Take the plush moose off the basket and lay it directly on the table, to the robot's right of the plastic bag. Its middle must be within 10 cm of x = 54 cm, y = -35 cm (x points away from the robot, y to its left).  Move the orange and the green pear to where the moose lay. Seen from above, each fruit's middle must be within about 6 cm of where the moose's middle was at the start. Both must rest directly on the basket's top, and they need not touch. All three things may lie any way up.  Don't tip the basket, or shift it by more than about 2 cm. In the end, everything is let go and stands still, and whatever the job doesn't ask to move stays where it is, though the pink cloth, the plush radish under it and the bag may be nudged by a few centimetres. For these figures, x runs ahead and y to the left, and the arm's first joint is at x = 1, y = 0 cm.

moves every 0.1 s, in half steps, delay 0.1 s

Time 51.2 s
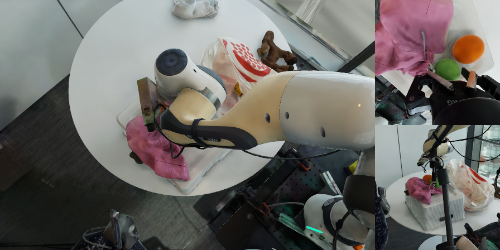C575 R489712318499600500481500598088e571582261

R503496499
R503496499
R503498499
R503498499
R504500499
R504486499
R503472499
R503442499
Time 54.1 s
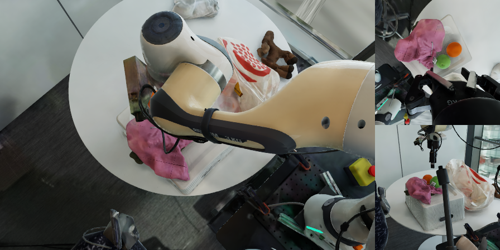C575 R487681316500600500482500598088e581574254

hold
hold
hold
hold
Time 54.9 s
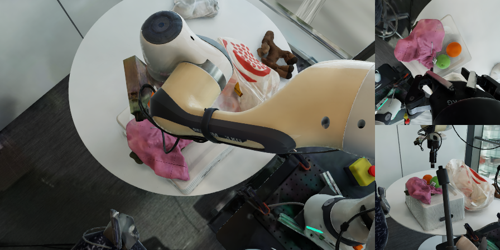C575 R487681316500600500481500598088e581574254

hold
hold
hold
hold
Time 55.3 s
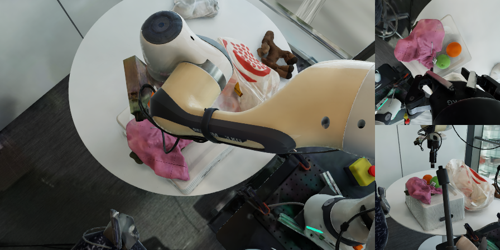C575 R487681316500600500481500598088e581574254

done
